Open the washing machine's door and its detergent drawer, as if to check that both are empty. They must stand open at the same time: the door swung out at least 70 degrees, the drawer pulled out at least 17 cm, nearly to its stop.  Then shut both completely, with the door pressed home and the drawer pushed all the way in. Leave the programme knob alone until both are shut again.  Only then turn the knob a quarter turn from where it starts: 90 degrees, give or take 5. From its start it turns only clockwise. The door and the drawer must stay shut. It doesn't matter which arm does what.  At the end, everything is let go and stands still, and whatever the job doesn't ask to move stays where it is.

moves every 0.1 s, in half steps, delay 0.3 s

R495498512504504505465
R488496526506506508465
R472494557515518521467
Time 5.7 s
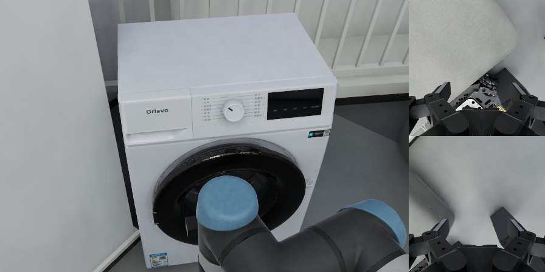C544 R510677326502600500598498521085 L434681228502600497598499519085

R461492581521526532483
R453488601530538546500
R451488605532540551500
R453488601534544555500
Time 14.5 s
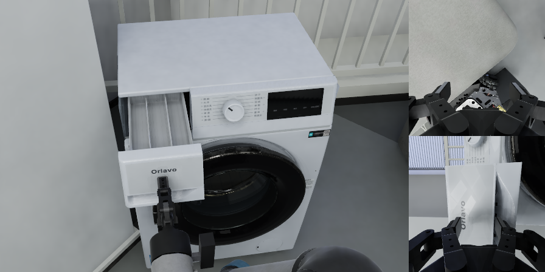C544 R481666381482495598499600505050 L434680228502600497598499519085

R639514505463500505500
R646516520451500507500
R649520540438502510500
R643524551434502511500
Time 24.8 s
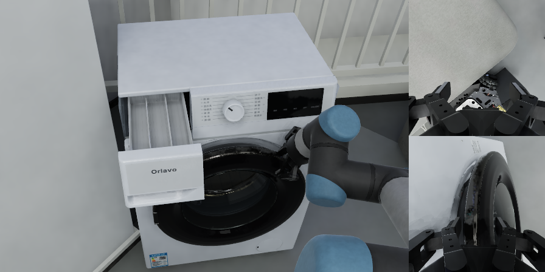C544 R552700430478588542484539409050 L434681228502600497598499519085

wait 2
R503488495
R507476486
R513446469505492493500
R516426456511488488500
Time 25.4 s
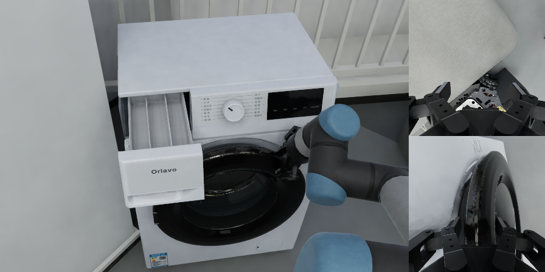C544 R552700431477588542484539409050 L434681228502600497598499519085

R496420429524472473500
R473432411535460461500
R456444402542450450500
R452452407543450452500
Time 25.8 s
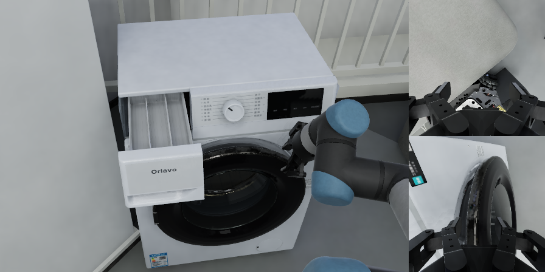C544 R554690425479587545492544410050 L434681228502600497598499519085

R450458414543450452500
R448462418543448452500
R446464425543448449500
R443466428543450449500
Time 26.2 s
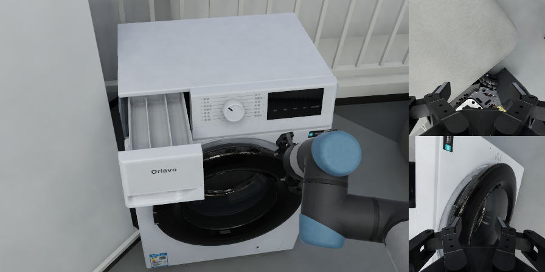C544 R546680408488578561532561428050 L434681228502600497598499519085

R435470434543450449500
R431472438543450452500
R422474443543448452500
R417474444543450452500
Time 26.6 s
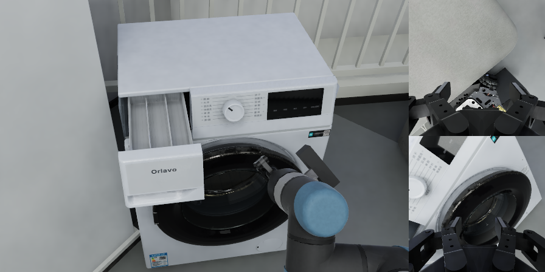C544 R536673395488562577570560462050 L434681228502600497598499519085

R407476447542450450500
R401478452542450450500
R385480452542450450500
R373480449542450450500
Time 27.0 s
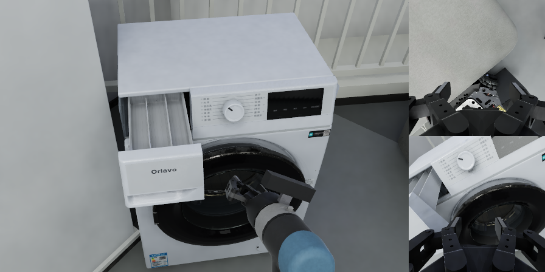C544 R522668385478544587592539504050 L434681228502600497598499519085

R377482467526468468500
R389482490511484485500
R431490526
R464496545
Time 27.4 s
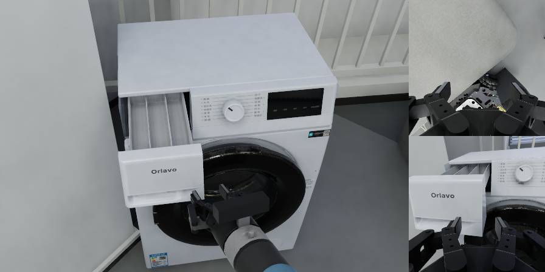C544 R501663376462531587592504539050 L434681228502600497598499519085

R490500554
R489500550
R490500554
R490498563
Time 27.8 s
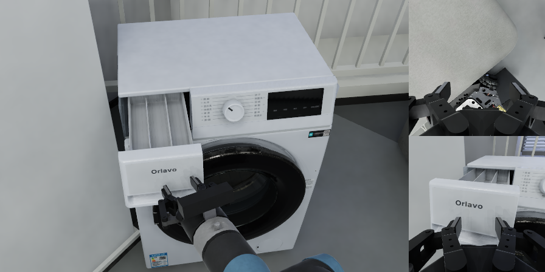C544 R488662381460530586591500542050 L434681228502600497598499519085

R487498591
R482500613
R480502630
R479502631
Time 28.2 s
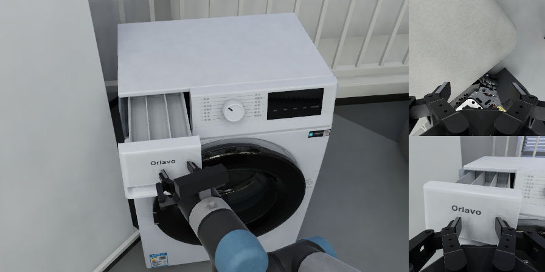C544 R486662392459530586591500542050 L434681228502600497598499519085

R479502623
R482502613
R488502580
R493502555
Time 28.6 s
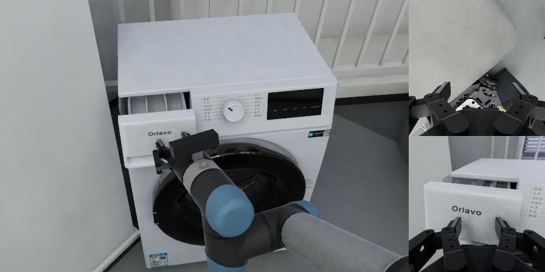C544 R482662415459530586591500542050 L434681228502600497598499519085

R497502528
R499502521
R500502513
R500502513
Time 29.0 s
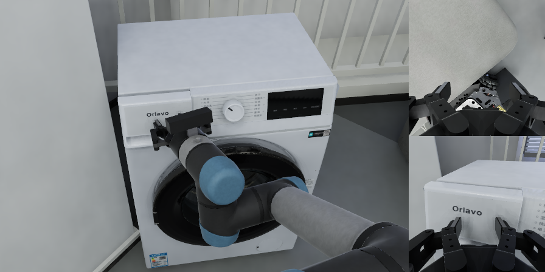C544 R480662428459530586591500542050 L434681228502600497598499519085

R500502510
R500502510
R501502507
R501502504
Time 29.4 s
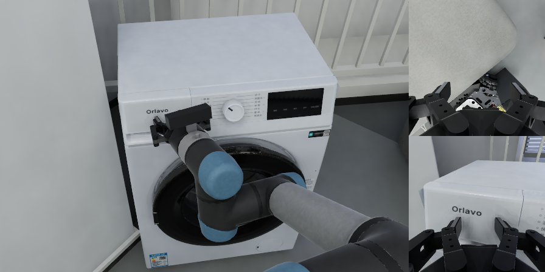C544 R479662431459530586591500542050 L434681228502600497598499519085

hold
hold
hold
R507496486502502499500
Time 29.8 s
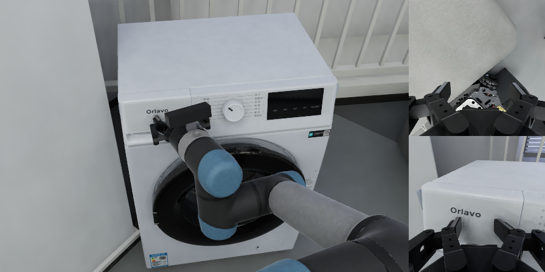C544 R479662432459530586591500542050 L434681228502600497598499519085

R513492471
R546484452502510496507
R574480439502514493507
R620484469504522489506
R644490506504524486500
R650496532504524486500
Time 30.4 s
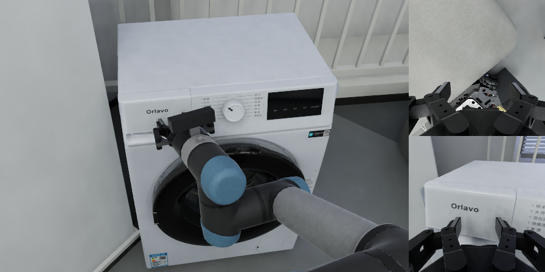C544 R484660426463530588592498539054 L434681228502600497598499519085

R637498528504520489500
R596498519502512493500
R566498511502508496500
R528498503
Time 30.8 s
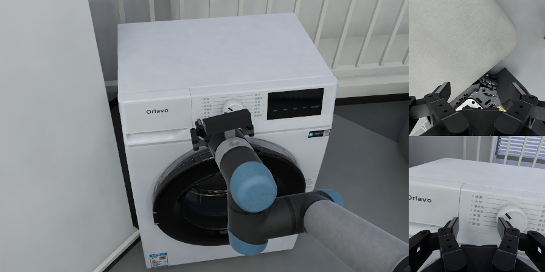C544 R509659427478530593596490526057 L434681228502600497598499519085

R513500500
hold
hold
hold
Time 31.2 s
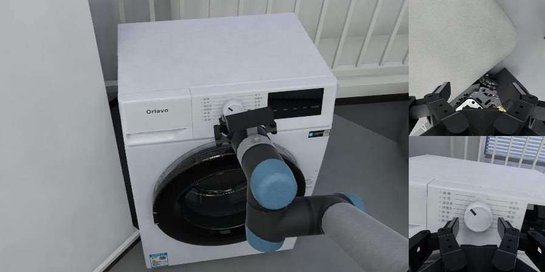C544 R520659430484530594597487521057 L434681228502600497598499519085

R499500508500498497500
R497504521501498494500
R495508532
R494512536
R493510532
R493508529
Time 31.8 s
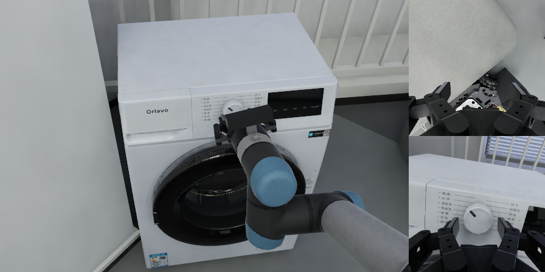C544 R519659432483530594597485522057 L434681228502600497598499519085

R494506518
R496504511
R497502505500500500491
R498500504500500500491
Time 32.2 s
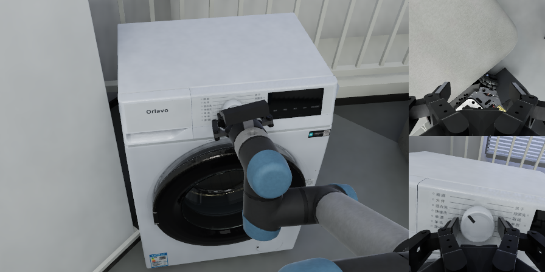C544 R519661437484530594596485522057 L434681228502600497598499519085

R497500503501500504492
R498500501501502507500
R500500503496508524500
R500502503494512536500
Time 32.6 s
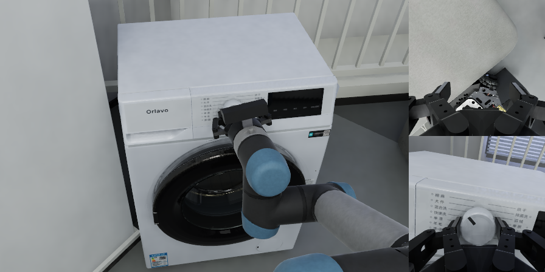C544 R518661438483530594596485522048 L434681228502600497598499519085

R498502501489518559500
R500500500487522570500
R500502500485526582500
R500500500484526585500
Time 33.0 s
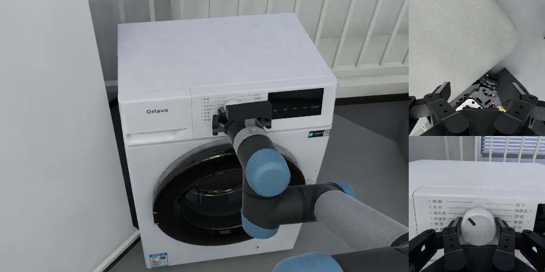C544 R518661438483529594599502517048 L434681228502600497598499519085

R500500500484528588500
R500500500484528588500
R500500500486526584500
R498500501486524581500
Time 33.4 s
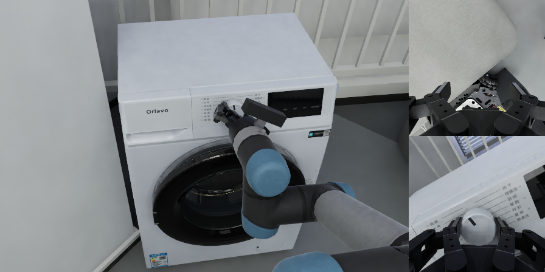C544 R518661438483529594586551499048 L434681228502600497598499519085

R497500500488520567500
R497500500489518559500
R497500500492514540500
R498500501494510531500
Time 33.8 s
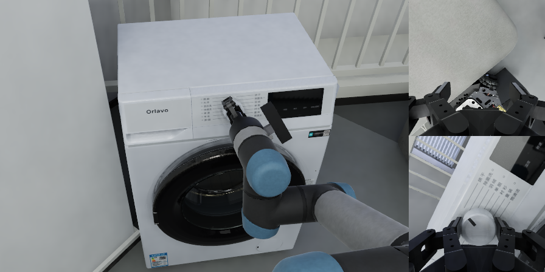C544 R519661438483529594547586481048 L434681228502600497598499519085

R498500501499504514500
R497500500499502506500
hold
hold
